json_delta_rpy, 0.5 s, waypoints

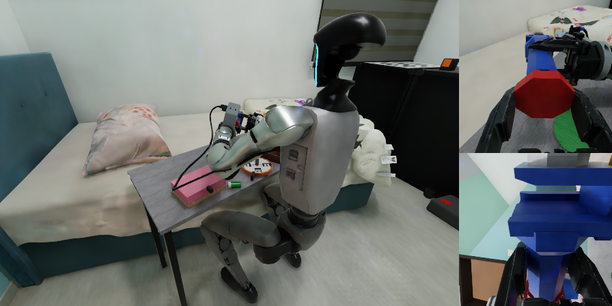R 434 -44 241, 73 65 22, 11 21 -97, 40. L 374 12 246, 67 -74 -11, -74 -64 -22, 58. Camera -272 501 563, 70 -51 -49, -59 -81 0

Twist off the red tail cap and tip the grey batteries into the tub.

{"right": {"position": {"x": -1.9, "y": 3.2, "z": 0.1}, "rotation": {"roll": 0.1, "pitch": -0.1, "yaw": 0.9}, "grip": 0.00}, "left": {"position": {"x": -12.2, "y": 11.8, "z": 1.0}, "rotation": {"roll": -0.9, "pitch": 1.1, "yaw": 0.1}, "grip": 0.21}}
